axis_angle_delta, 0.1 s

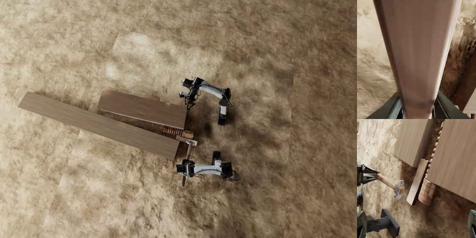R 379 -184 268, 21 80 -57, 27 -60 -75, 98. L 276 282 130, 5 -13 -99, 100 -3 5, 29. Camera 379 164 1339, 4 -20 -98, -98 -21 0

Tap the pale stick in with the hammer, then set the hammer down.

right position: 0.0 0.0 0.0; rotation: -0.14 -0.96 0.25 0.1; gripper: 9.8
left position: 0.7 -3.4 2.3; rotation: -0.07 -0.34 -0.94 14.3; gripper: 0.0
